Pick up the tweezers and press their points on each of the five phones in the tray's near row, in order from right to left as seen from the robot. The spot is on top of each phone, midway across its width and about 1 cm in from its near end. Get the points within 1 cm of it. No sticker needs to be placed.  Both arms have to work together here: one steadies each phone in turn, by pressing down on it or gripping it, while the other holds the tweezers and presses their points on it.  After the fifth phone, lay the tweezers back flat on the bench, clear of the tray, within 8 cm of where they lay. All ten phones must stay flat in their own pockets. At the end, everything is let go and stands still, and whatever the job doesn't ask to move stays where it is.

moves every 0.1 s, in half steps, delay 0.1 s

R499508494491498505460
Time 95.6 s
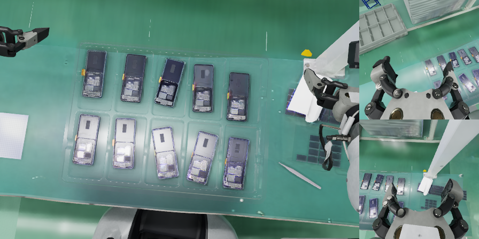C581 R574649297503556583600498498121e601660189 L428644321534556576591503458120e388657215

R500514488479498513460
R504516483472500518460e533462522
R504516481468500520460e551444518
R512520480466500517460
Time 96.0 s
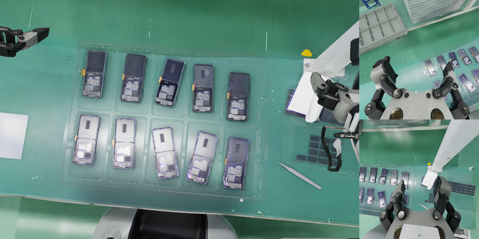C581 R572653294494569572600509500071e604656192 L428644321534556576591503458120e388657215

R512522480466502517461
R511522478466504517476
R511524476466504517489
R513524476466506519500
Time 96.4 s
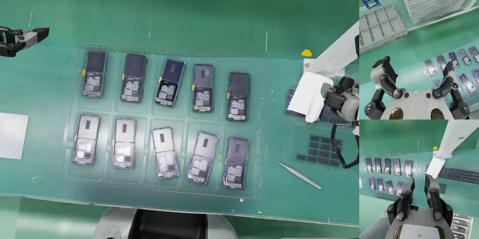C581 R572658289483583553597523496025e613644194 L428644321534556576591503458120e388657215

R511526476466510517500
R511526474466512517500
R509526475466512517500
R509528475466514515500
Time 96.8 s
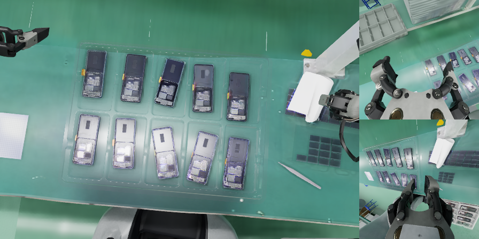C581 R572664283473591533593534483024e618634195 L428644321534556576591503458120e388657215

R509530473465516513500
R509530473465518511500
R509530473467520510500
R506530471467522508500
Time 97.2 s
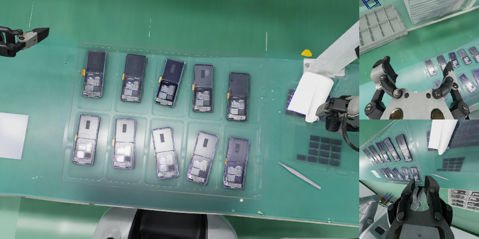C581 R573670277466593513586536464024e620627197 L428644321534556576591503458120e388657215

R506532469467524506500
R506530471468526504500
R504530471470526502500
R504532471473528497500
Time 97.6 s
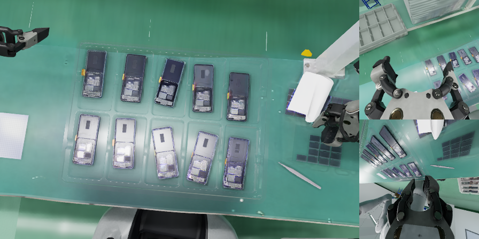C581 R572676271462592498577530443024e621621199 L428644321534556576591503458120e388657215

R516534468469536492500e501334524
R527538462466548488500e488330528
R537542457463556483500e478338531
R547544456463562477500e470348530
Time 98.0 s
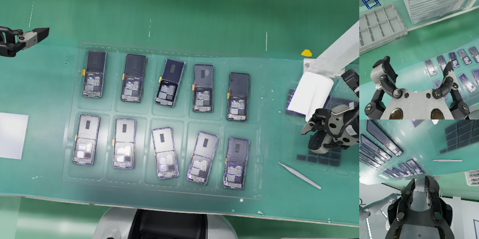C581 R568681267459591489570524433024e621606203 L428644321534556576591503458120e388657215

R553544455464566472500e465370529
R551542457470562470500e467398523
R539538459474554471500e474432516
R525534462480546474500e479454513
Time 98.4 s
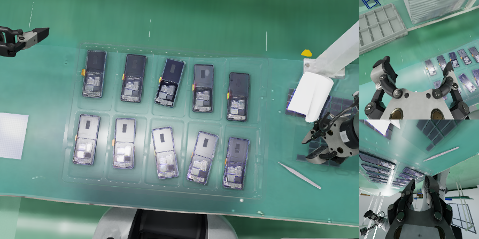C581 R573689260467593485538499408024e616588208 L428644321534556576591503458120e388657215

R512528466487536479500
R505526473492534483500
R501526476492534483500e465454529
R503524475494534483500e460452534
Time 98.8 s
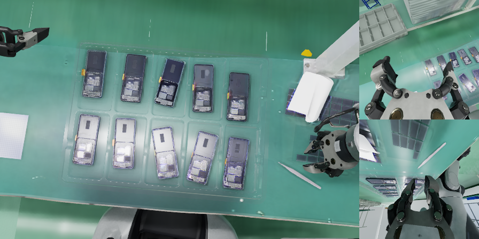C581 R574695255474595486514490401024e613581210 L428644321534556576591503458120e388657215

R509524475495532478500
R507524477497534480500
R503524477500534482500
R501524478500534482500
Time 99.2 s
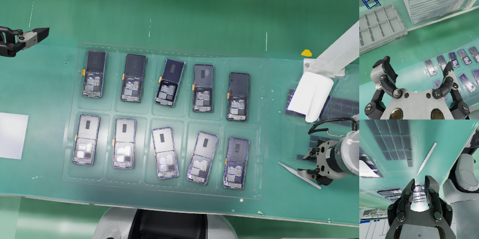C581 R575700251485598491482489402024e607575215 L428644321534556576591503458120e388657215

R499522480502532484500
R500516484501518490500e512516496
R498514486499516494500e521524489
R495514495503520494500
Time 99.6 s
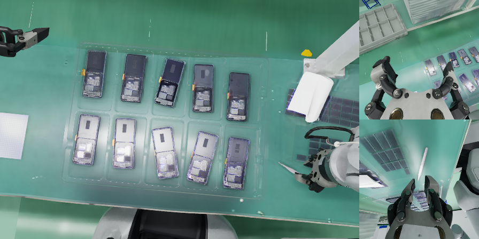C581 R575703249492600494466492406024e607576215 L428644321534556576591503458120e388657215

R495514491503518494500
R497512490503514494500e522528485
R497512494503514494500e531538478
R491514495504518497500
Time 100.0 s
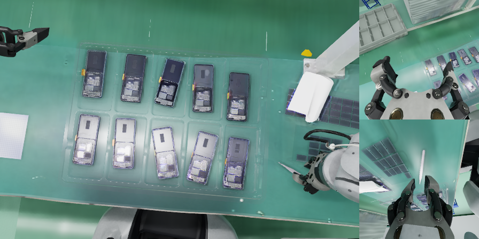C581 R576706248498600498455497411024e610580214 L428644321534556576591503458120e388657215

R493514495504516497500
R497508494502508498500e515524490
R497502496e515520488
R494500499
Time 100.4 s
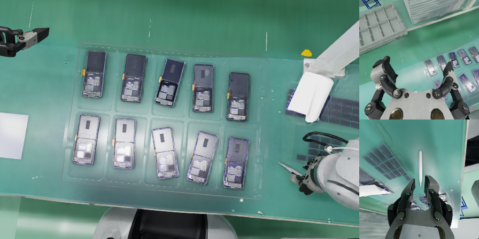C581 R576708247501600500447500415024e613584212 L428644321534556576591503458120e388657215

R496500499
hold
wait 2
R504508497
R507514495
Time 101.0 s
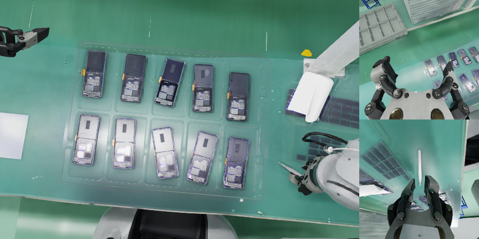C581 R575708247500600500448500415024e615587211 L428644321534556576591503458120e388657215

R509518493e520532481
R505512493e523536475
R497510496
R498510500
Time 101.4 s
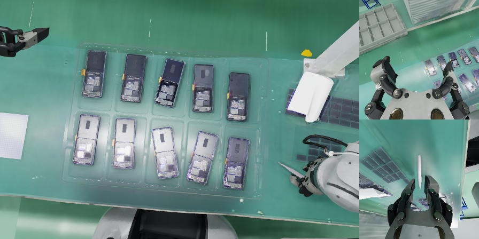C581 R576710246500600500447500415024e617590209 L428644321534556576591503458120e388657215

R500508500
R500508502e510526487
R500508502e512530484
R498510498
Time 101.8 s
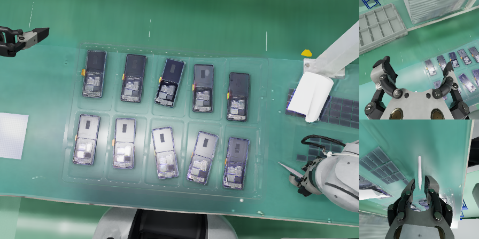C581 R576712246501600500448501415024e618593208 L428644321534556576591503458120e388657215

R500508500
R500504502
Re503510494
Re503510494
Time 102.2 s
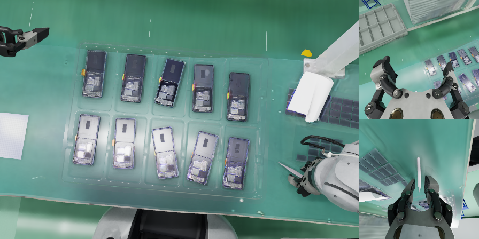C581 R576713246500600500447500415024e619595207 L428644321534556576591503458120e388657215

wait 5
R502500500
R500502500
hold
Re503508496
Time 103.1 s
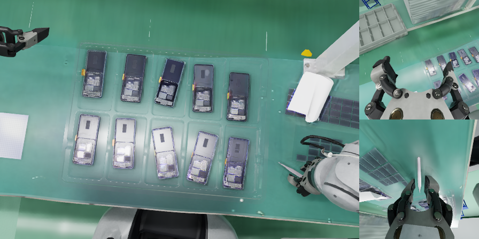C581 R576713246500600500447500415024e619597206 L428644321534556576591503458120e388657215

Re503508494
hold
hold
hold
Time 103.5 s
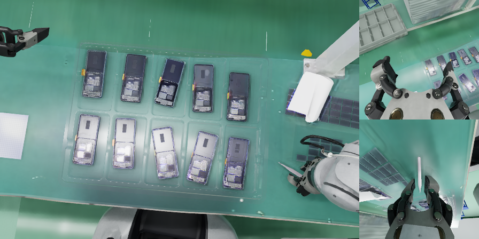C581 R576713246500600500447500415024e619597206 L428644321534556576591503458120e388657215

hold
R500502500
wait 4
R500502498500502500476
R500502498500502500476
R500502498500500500487
R500500498500500500493
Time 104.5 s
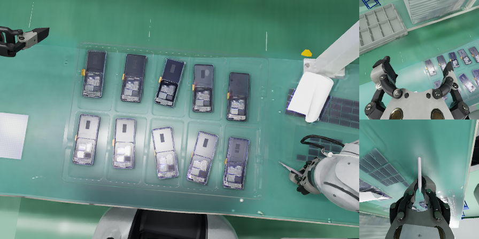C581 R576714247500600500447500415007e620597206 L428644321534556576591503458120e388657215

R500500498500500500493
R500500498500500500493
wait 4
R495484505503492510493 L502500500500500500460
R489468508509482521493 L504502497498500500460
R488464520518478526493 L507504495498500500460e471476492
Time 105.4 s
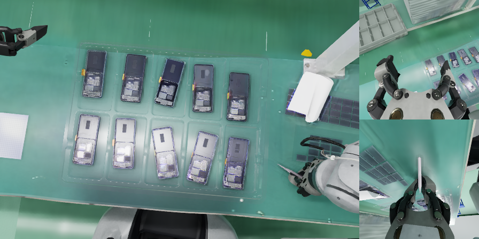C581 R575712246495600501452498413007e621598202 L428644321534556576591502458099e387657215

R487470522520478526493 L509504495498502500460e462468489
R485476522520476526493 L511510491496502503460
R485478522519476524493 L515510490494502503460
R487482522521476521493 L519510489494502503460e476474501
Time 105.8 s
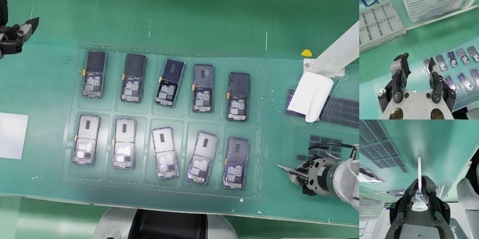C581 R571707249476596510469502405007e624601189 L430645320534558574590501457041e383653213

R485482524523474521493 L521508489494502501465e470468502
R483484522523474519493 L524514485492504503481
R485486522522474517493 L528514484490504501500
R483486520524474515493 L532514482490504501500
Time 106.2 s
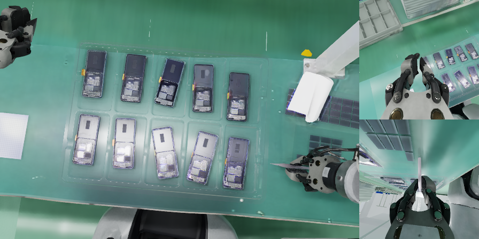C581 R567704253459589518488514402007e625605182 L434647318535562571590500456000e379648214

R485488520526474513493e500516486 L534512481490504501500e475466511
R482488518528476512493 L538516479490504501500e471458512
R482490516528476512493 L536518479490504503500
R481490513528474510493 L543520476488506504500
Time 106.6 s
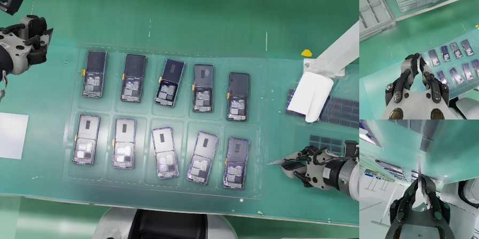C581 R562701256446580525505533406007e625608180 L441650314536567565589497454000e376643217

R481490511527474509493 L545520476486506504500e488468530
R481490507529476506493 L549520473486506502500e486462532
R480490503529476506493 L549522471486506504500
R480490501531476506493 L554524469484506502500
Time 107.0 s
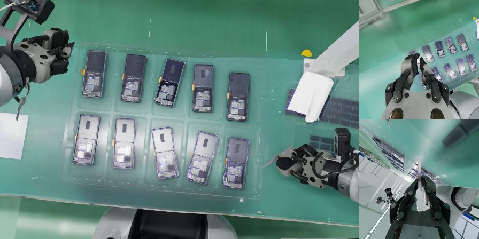C581 R558698258436571531519553417007e625608180 L450655309537573557588493452000e375639222

R480492499531478504493 L557524470482506502500
R479492497531478502493 L561524470482508502500e510482549
R479492495533478502493 L562526468482508502500e510478549
R487496496518488502493 L534516481490504503500
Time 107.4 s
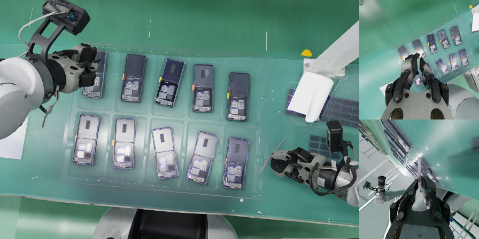C581 R553696258429561535530571436007e625609180 L462660302538581545586488450000e378638231

R489498493516490500493 L538516481490504501500
R485492494526484499493 L551524473484504502500e521496540
R487494494520488499493 L545520476488506500500e513484537
R489496493520488499493 L542518478488506502500
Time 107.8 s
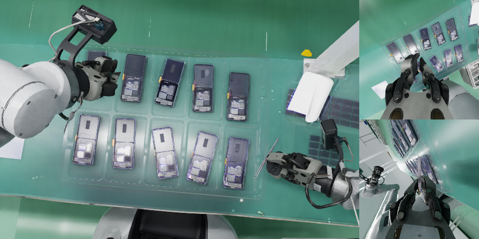C581 R550695257426555537535580451007e625609179 L470664297538585537584484448000e381637238

R487494494528486498493 L549524473484504504500
R489498493522488499493 L547520476488506502500
R489496493522490499493 L547520476488506500500e523488535
R489496493528486496493e499510492 L551526471482504502500e528484541
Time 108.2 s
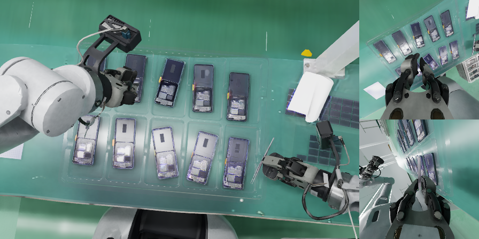C581 R548694256422548540540587472007e625610179 L480669291539589526583479448000e388638245

R489496491520490497493 L541522476486504504500
R491496493522492497493 L545520476488506502500
R487494494530488496493 L553526471484506502500e537496534
R491496493522490497493 L543522476486504502500e528484533
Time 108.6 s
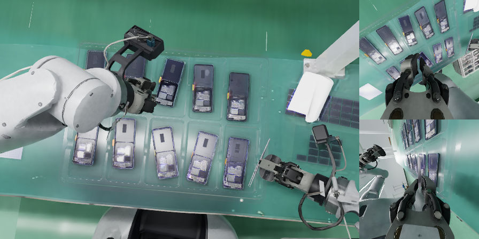C581 R545693255420544542543590489007e624611178 L488673287538591516582476447000e393637250

R489498489520490495493 L542522478488504502500
R487496492527488494493 L551526473484506502500
R489496491522492497493 L545522474486506502500
R491498491522492495493 L543522476486504502500e534488528
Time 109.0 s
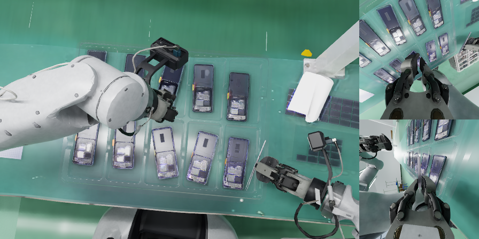C581 R543692253418538543546588509007e624612178 L499679281537593505580471447000e401636257

R489496491529490494493 L551528471482504502500e540486531
R491496491524492495493 L540524479488504504500
R491500489522492495493 L542524478488504502500
R487496492529490494493 L551530471484506502500
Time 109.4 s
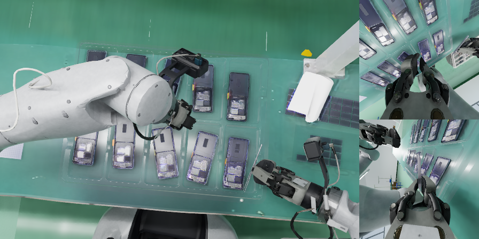C581 R541691251417534545548584526007e624612178 L506683276536593496579467448000e408636260

R489500491521492493493 L543526472486506502500e541492519
R491500491521492493493 L543526472486504502500e541488519
R489496491529492492493 L547530478484504504500
R491498493521494493493 L541526476486504502500
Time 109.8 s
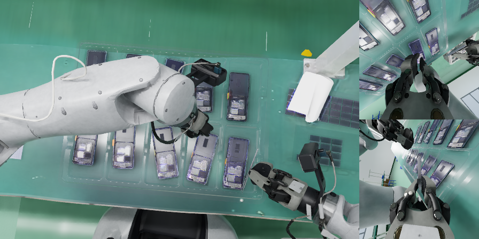C581 R539690250416529546550574544007e624612179 L515688271534593484578463450000e416636263

R489498493521494493493 L541526476486504502500
R487496494531492492493 L549534471484506502500e555502507
R489498493523492493493 L541528472486506502500e545496508
R491500493523494491493e500506500 L538530479490504503500
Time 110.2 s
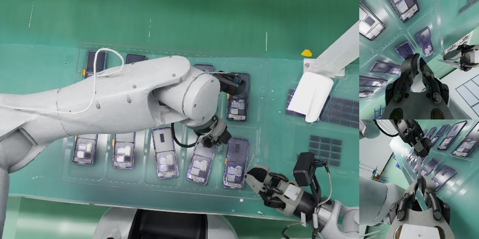C581 R537690248415525547551563559007e624613180 L524694265533591473576458451000e427638264

R491498495529494490493 L542532480490502501500
R491498493521496493493 L535528477492502501500
R491500495521496491493 L526526482
R489498495525496491493 L526526484e524500499
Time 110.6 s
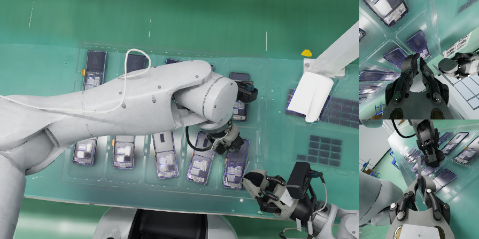C581 R535690246415522548553548570007e624614181 L531699262531589468576456452000e435639264

R489500495521494493493 L522526485e522498499
R494500497512496496493 L511516494
R496504499515496494493 L509512495
R494504497519496491493 L509514495
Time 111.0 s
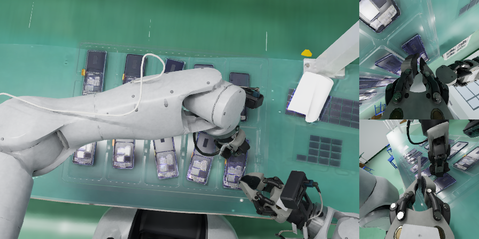C581 R533689245415519549552536577007e624614182 L535703260531589468576456452000e438640263

R493506495517496492493 L509516493
R494502497513498494493 L507514495
R496502499512498496493 L505510495
R496506499517496494493 L504510497
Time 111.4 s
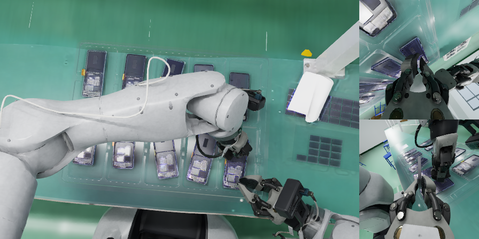C581 R532690244415517550553524582007e624615185 L537706259531589468576456452000e440641263

R496512499525496489493 L504512497
R496512499525496489493 L504512497
R496506499511498494493 L502506498
Re499506496
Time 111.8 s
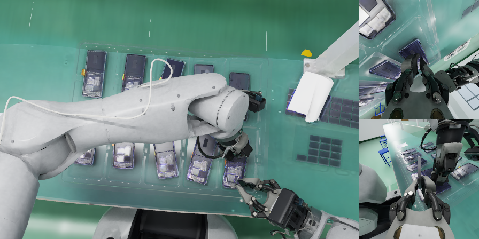C581 R532691244415515550552510585007e624616187 L537708259531589468576456452000e441641262

hold
hold
hold
hold
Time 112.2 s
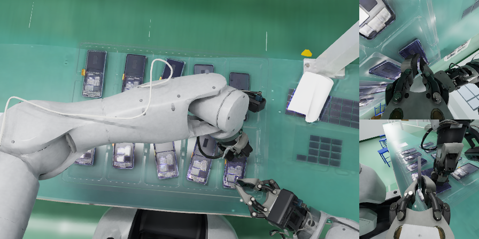C581 R531692244415515551552509585007e624617187 L537708259531589468576456452000e441641262

hold
R498506502 L502512498
R497514504 L503522496
R498518502 L501522496
R500520498 L500516498
R502518498 L500508500
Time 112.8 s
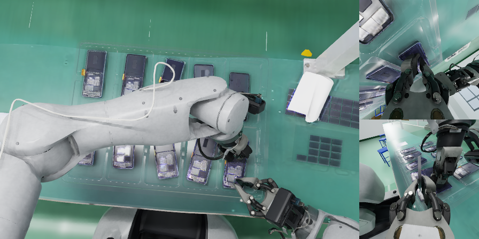C581 R531694244415515550552509585007e623618190 L538711258531589468576456452000e442643261

R501518496 L498508500
R500510498 L498508500
R500510498 L498508500
R502508498 L498506500
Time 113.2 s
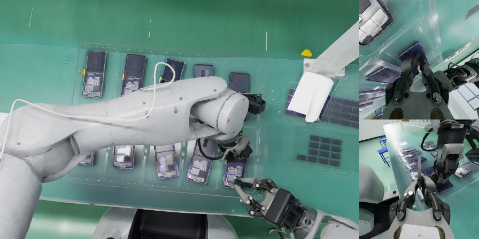C581 R531695244415514550552509585007e623619192 L538711258532589467576456452000e442643261

R504508497 L496506501
R502502500 L496506501
R502494500 L496506501
R500478502 L494488501
R496464503 L492468501
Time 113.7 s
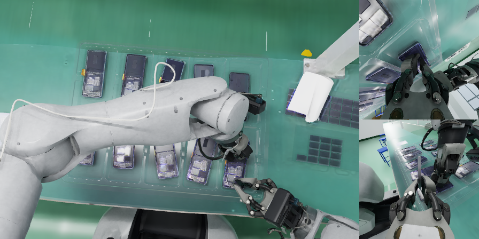C581 R531694244415516550552509585007e623619191 L538711258531589468576456452000e440642262

R467466508 L469466508500502500500
R441476514 L448474515500504500500
R433480511 L440486516500504500500
R428490507 L441492512500506500500
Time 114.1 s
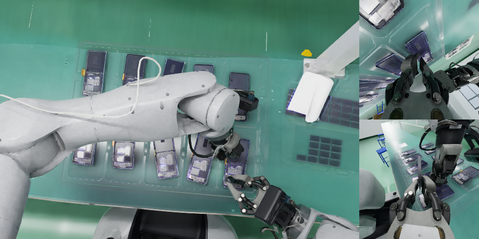C581 R524690246416516551553508584007e623619192 L531706259530589467575456451000e435640263

R425498510 L437500512500506500500
R428500505e480538547 L441506512
R448512501e480538533 L459522507500502500500
R468526500 L472536504
